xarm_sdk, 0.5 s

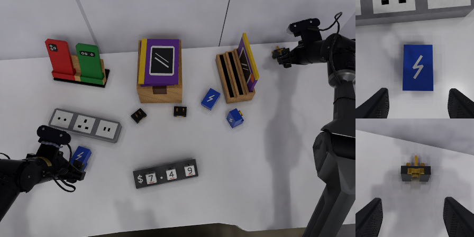R 577 -417 70, 51 10 -86, 21 -98 1, 60. L 284 237 72, 31 -12 -95, -38 -92 -1, 57. Camera 100 -34 799, 37 -3 -93, -7 -100 0
right.set_servo_cartesian([576.5, -416.6, 70.1, 179.0, -31.2, 12.7])
right.set_gripper_position(511)
left.set_servo_cartesian([283.8, 237.1, 72.2, -179.4, -19.1, -22.6])
left.set_gripper_position(485)

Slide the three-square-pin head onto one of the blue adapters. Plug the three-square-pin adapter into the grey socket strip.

right.set_servo_cartesian([589.9, -415.4, 60.2, 180.6, -33.0, 12.0])
right.set_gripper_position(522)
left.set_servo_cartesian([283.7, 237.2, 72.3, -179.4, -19.1, -22.6])
left.set_gripper_position(492)
